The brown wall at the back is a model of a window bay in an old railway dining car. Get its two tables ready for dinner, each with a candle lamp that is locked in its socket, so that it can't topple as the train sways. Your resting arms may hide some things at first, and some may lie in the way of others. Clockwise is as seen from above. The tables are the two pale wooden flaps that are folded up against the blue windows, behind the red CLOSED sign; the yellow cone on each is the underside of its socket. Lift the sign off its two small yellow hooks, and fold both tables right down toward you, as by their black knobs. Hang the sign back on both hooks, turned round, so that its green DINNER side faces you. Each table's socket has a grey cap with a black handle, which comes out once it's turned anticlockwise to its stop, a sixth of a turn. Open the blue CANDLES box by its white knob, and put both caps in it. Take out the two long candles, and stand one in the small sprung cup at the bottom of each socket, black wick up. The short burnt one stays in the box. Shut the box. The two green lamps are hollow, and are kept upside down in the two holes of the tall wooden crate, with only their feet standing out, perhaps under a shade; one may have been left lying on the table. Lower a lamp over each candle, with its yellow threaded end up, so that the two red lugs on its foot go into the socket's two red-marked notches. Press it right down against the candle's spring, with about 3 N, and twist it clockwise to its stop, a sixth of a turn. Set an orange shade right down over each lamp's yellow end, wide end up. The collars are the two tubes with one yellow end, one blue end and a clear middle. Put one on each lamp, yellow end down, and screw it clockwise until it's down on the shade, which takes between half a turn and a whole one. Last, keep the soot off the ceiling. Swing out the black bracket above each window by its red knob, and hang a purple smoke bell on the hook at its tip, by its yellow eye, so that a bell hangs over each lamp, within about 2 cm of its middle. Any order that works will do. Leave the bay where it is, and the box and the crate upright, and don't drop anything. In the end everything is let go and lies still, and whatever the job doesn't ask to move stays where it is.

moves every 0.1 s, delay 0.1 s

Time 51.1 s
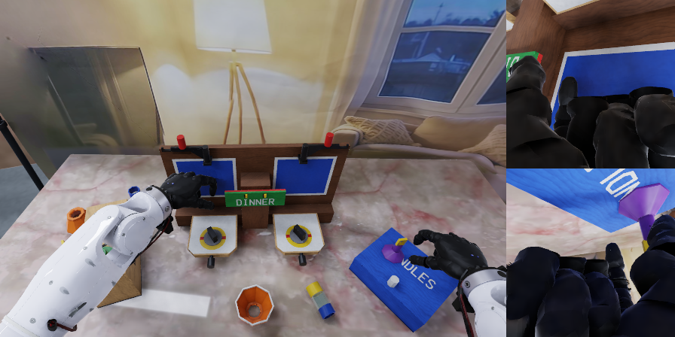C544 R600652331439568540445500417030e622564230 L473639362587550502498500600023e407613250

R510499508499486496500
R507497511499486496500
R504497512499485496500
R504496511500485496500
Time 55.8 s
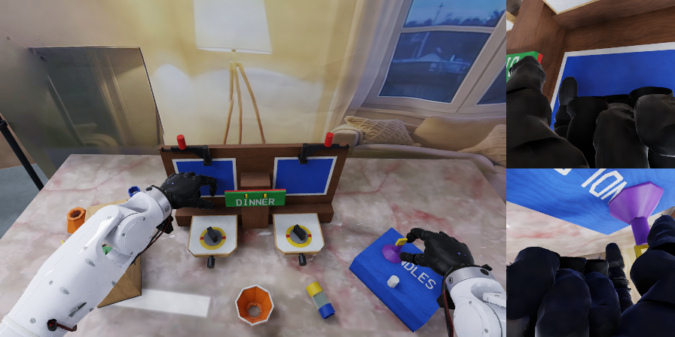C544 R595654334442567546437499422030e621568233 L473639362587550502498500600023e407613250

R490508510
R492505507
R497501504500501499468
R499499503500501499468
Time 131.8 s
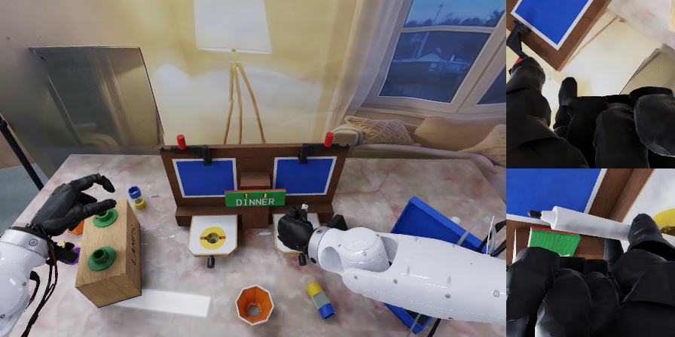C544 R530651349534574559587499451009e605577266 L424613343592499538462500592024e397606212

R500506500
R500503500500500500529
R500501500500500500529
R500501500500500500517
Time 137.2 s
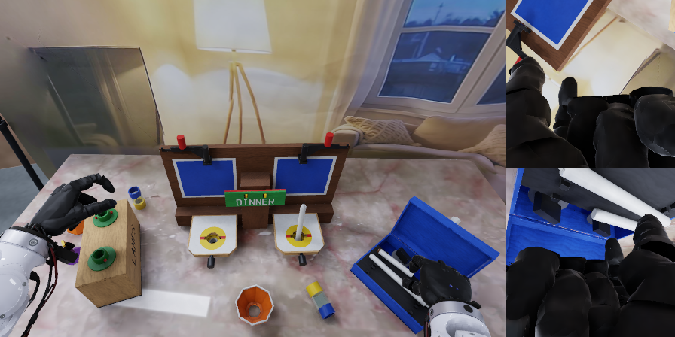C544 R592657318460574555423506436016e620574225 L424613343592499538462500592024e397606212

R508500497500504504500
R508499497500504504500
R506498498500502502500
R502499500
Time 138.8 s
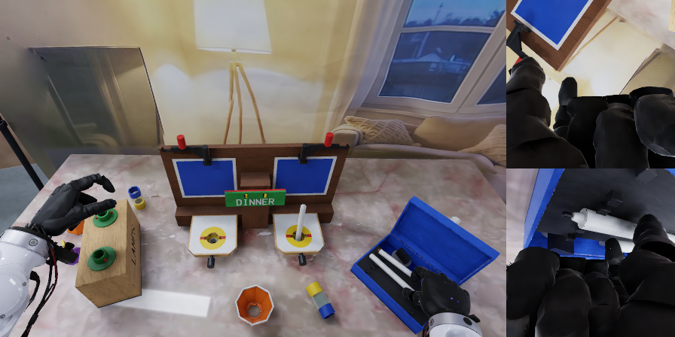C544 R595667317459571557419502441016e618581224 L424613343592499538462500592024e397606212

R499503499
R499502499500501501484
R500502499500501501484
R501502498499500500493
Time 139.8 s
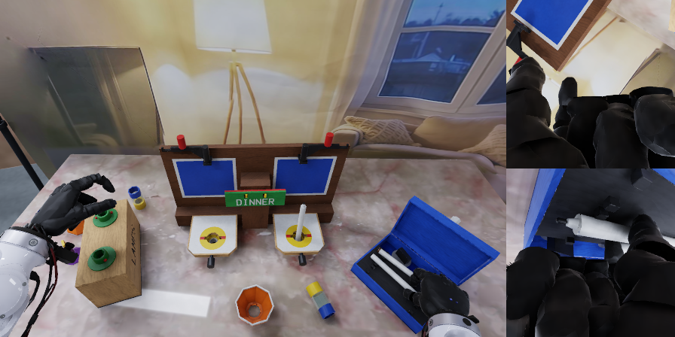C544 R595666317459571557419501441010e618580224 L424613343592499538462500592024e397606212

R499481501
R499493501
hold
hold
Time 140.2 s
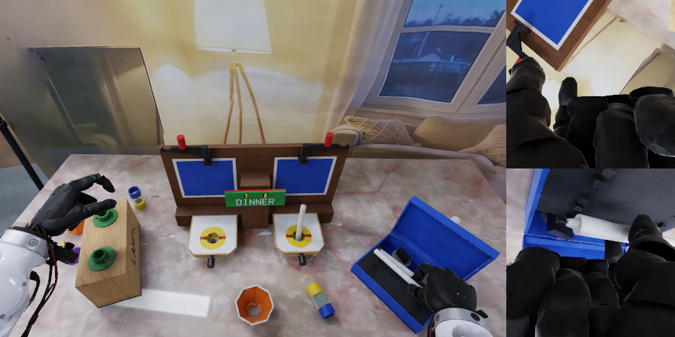C544 R595660317459571558419501441010e619576224 L424613343592499538462500592024e397606212

R491495504501496497493
R482490508501491494493
R474485511501488493493
R472483512502487492493
R470483513502486490493
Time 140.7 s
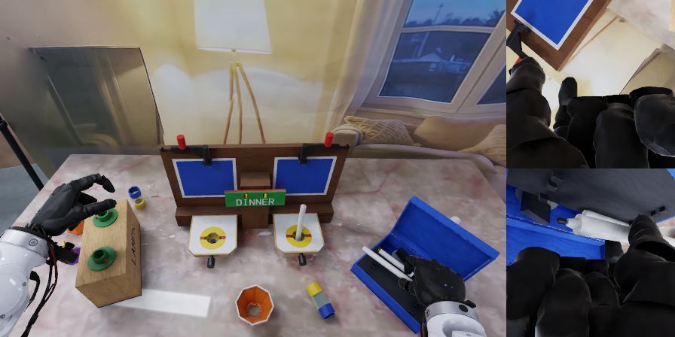C544 R588657320458574553428509431010e619576225 L424613343592499538462500592024e397606212

R469485512501486489493
R479489508501492494493
R478490506501492495493
R470490507501489491493
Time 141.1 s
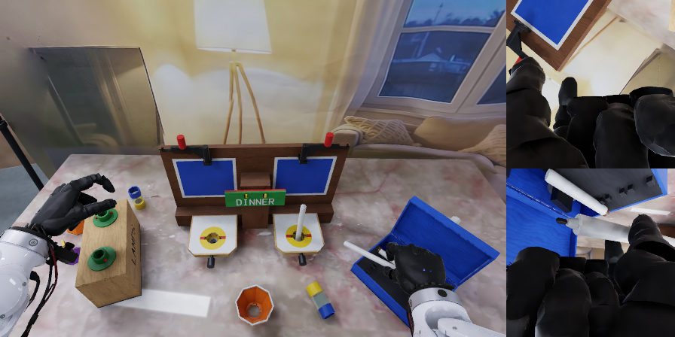C544 R578652324460579547442518420010e619576228 L424613343592499538462500592024e397606212

R476492506501492494493
R475492506501492494493
R470492507501489490493
R474492506501492494493
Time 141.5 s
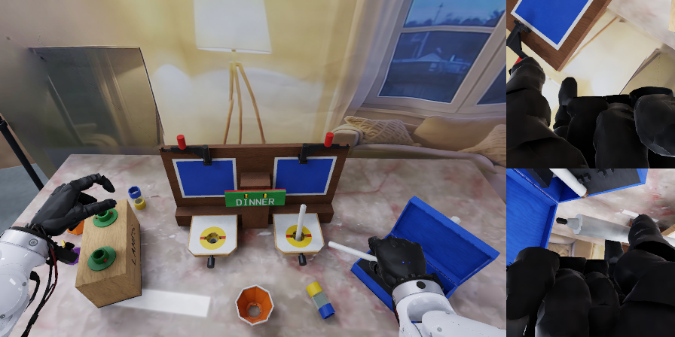C544 R568649327465584542457525413010e619578231 L424613343592499538462500592024e397606212

R474492506501492494493
R468492507501490490493
R473492506501492493493e494512506
R473492506501492493493e494512506
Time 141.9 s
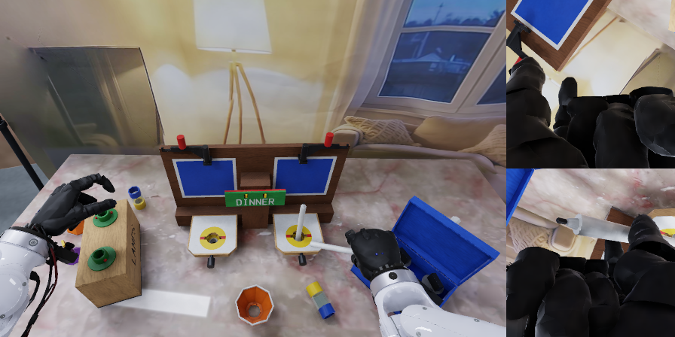C544 R557646330470588538471530409010e617581235 L424613343592499538462500592024e397606212

R470492507501490490493
R474493505501492494493
R474492506501492493493
R469492507501490488493
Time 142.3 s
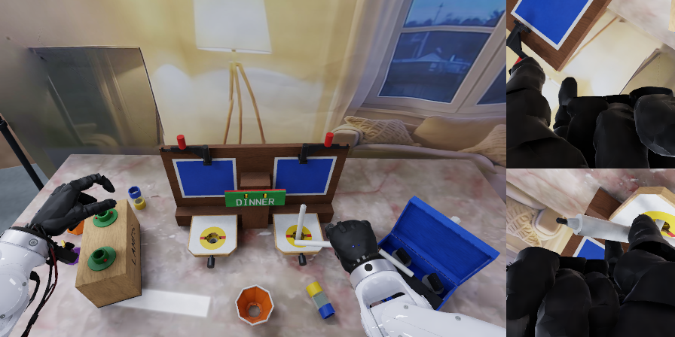C544 R547644332477591535486533407010e614585239 L424613343592499538462500592024e397606212

R475492506502493493493e491512509
R475492506502492493493e490513508
R471494507500490488493
R477493506501493492493
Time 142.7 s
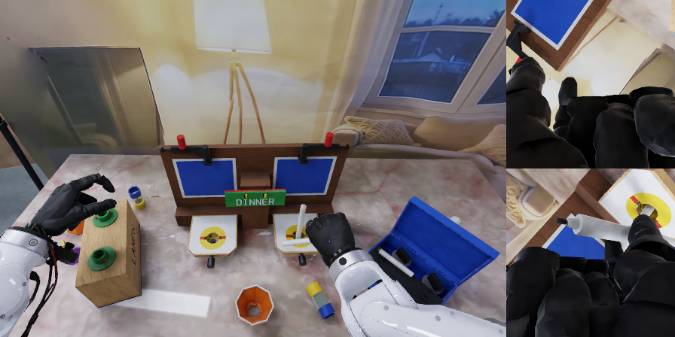C544 R537642334487593533503534406010e611589244 L424613343592499538462500592024e397606212

R476492507502494492493
R470494506501491488493
R475492505501493493493
R477493506501494492493
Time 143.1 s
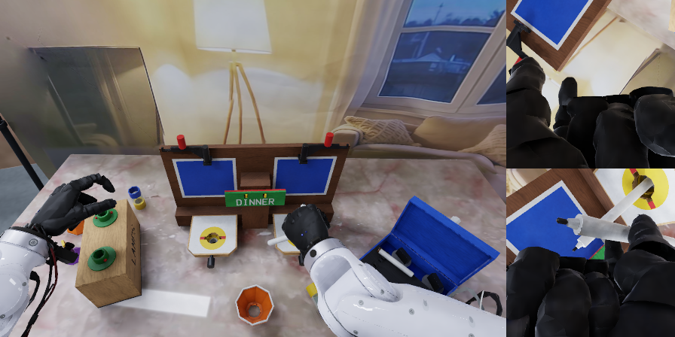C544 R527639337496594533518533407010e606592252 L424613343592499538462500592024e397606212

R470494507500491488493
R473493505501493492493
R475492506502494492493
R470494505501492488493
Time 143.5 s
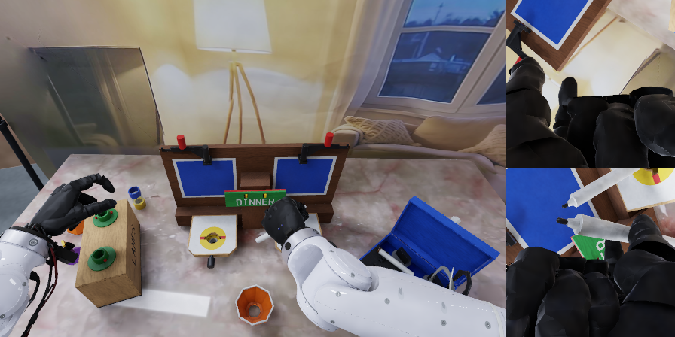C544 R518637340506594533530530410010e600594259 L424613343592499538462500592024e397606212

R473492505501493491493
R473493505502493491493
R469494506502492487493e472506520
R472494504502494491493e476506515
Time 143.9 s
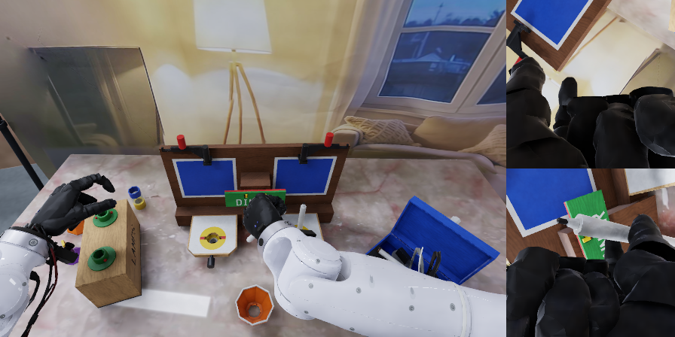C544 R507635342518592535544525414010e592595267 L424613343592499538462500592024e397606212

R473495505502495492493
R469497507503493487493
R473496504502493491493
R474497504502494491493
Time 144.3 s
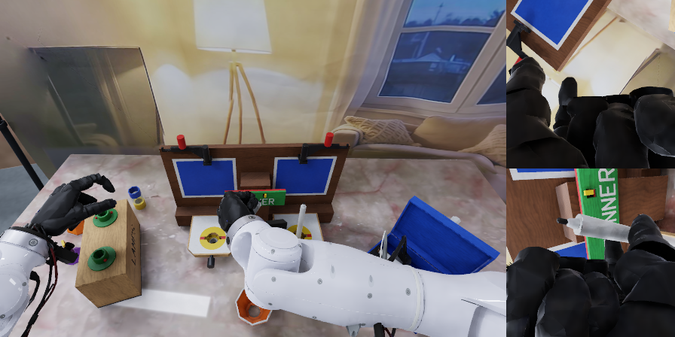C544 R495634344528588539555519419010e581596275 L424613343592499538462500592024e397606212

R469500506503493487493
R473499503503494491493
R477501503502494491493
R478504504501494489493
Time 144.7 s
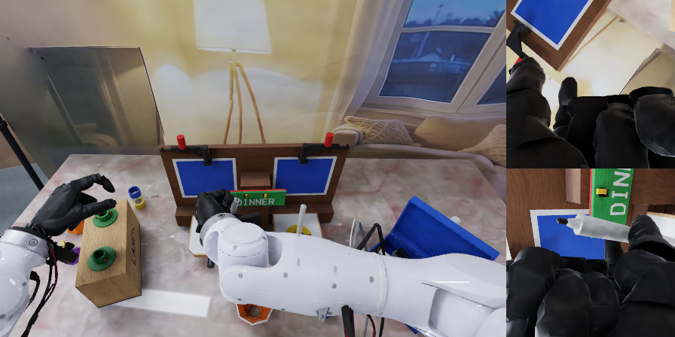C544 R485634346536582544564512424010e571595280 L424613343592499538462500592024e397606212

R475502503502494491493
R485501502501497495493
R489502501501497495493
R489502501501497494493
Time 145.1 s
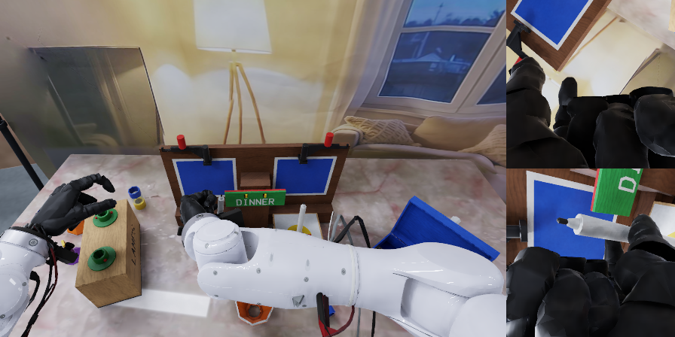C544 R478635347542578547569506428010e564594284 L424613343592499538462500592024e397606212

R488502501501497495493
R489501501501497496493
R491501501501498496493
R492501501501498497493e491502499
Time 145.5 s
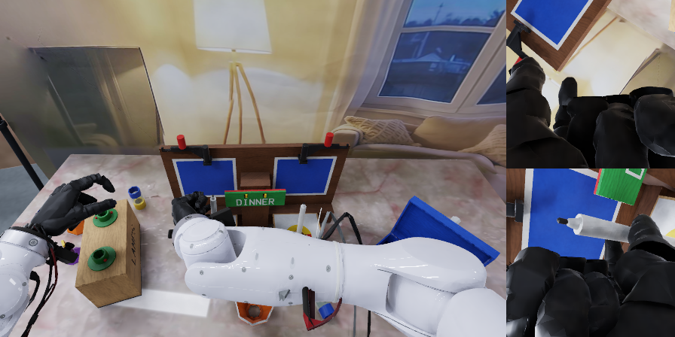C544 R474636347546574549572502431010e559593285 L424613343592499538462500592024e397606212

R492501501501498497493e492502499
R492502500500498497493
R494501500
R497500500
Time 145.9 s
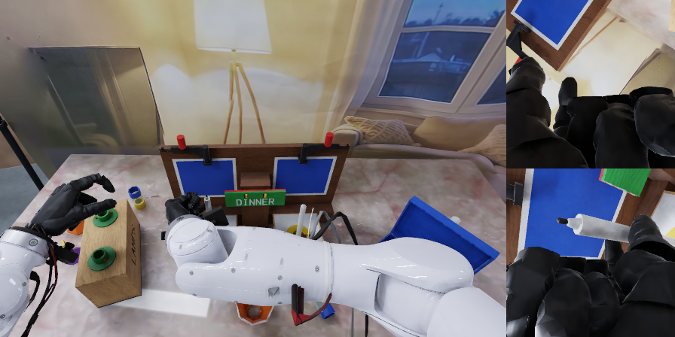C544 R472637348547572551574499432010e556593285 L424613343592499538462500592024e397606212

hold
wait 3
R500506500499499500493
R500512500
R501515500
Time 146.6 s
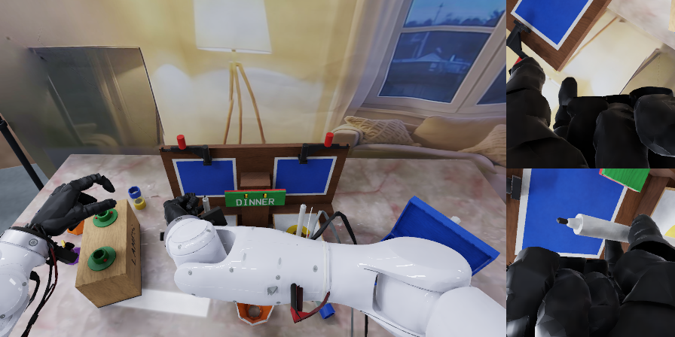C544 R471638348547572551574499433010e555593285 L424613343592499538462500592024e397606212

R501515499
R500511499
R500509499
R500508499
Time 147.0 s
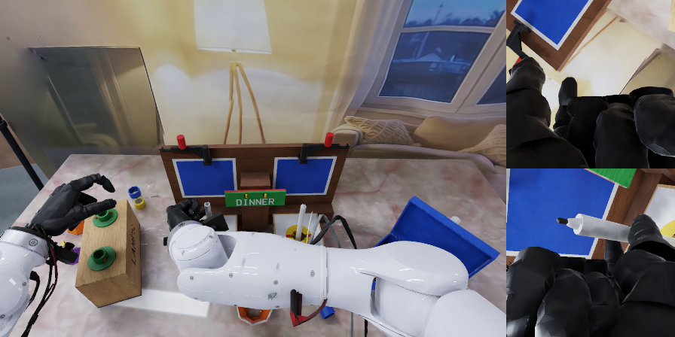C544 R471643348547572551574498433010e555594284 L424613343592499538462500592024e397606212

R499507499
R499507499
R500508499
R500507499
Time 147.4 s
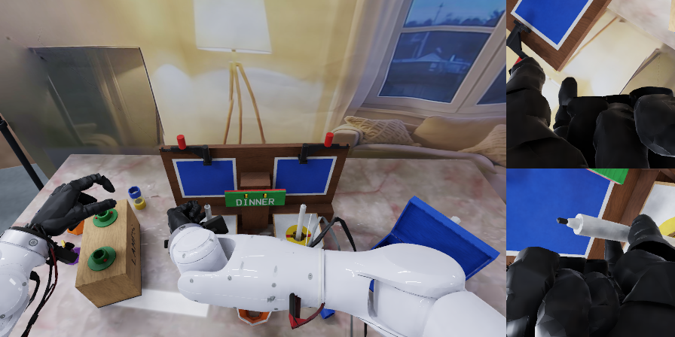C544 R471645348547572551574498433010e554595284 L424613343592499538462500592024e397606212

R500504499
hold
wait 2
R500504499
R500507500
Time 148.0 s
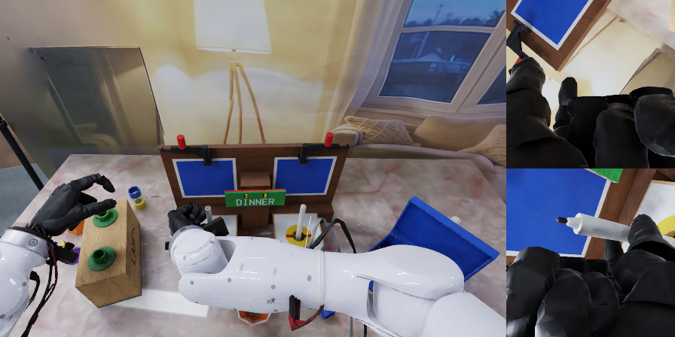C544 R471646348547572551574498433010e554596284 L424613343592499538462500592024e397606212

R500509500
R500506500
R500503499499500500528
R500502499499500500528
